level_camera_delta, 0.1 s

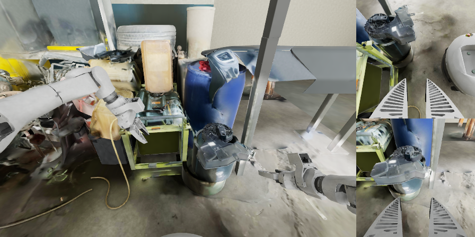R 428 574 423, -6 71 70, 100 0 8, 74. L -162 469 547, 42 90 9, 1 9 -100, 45. Base. Camera 1221, 0 55 84, 100 -1 0

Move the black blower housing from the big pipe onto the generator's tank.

R500500500500500500500 L500500500500500500501 B509504498
